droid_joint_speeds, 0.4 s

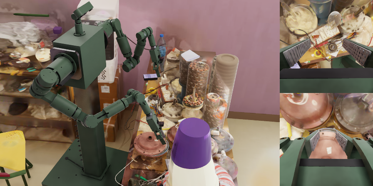R joints 141 -102 35 60 20 -80 -144, 574 -111 85, 40 13 -91, 31 -95 0, 49. L joints -109 -87 109 -139 -7 139 -24, 394 424 216, 30 -3 -95, -1 -100 3, 85. Camera 910 -1475 1389, -28 78 -56, 94 34 0

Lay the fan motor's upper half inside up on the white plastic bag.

[-0.10, 0.07, 0.00, 0.22, -0.05, -0.10, 0.04, 0.40, 0.00, 0.00, 0.00, 0.00, 0.00, 0.00, 0.00, 0.00]
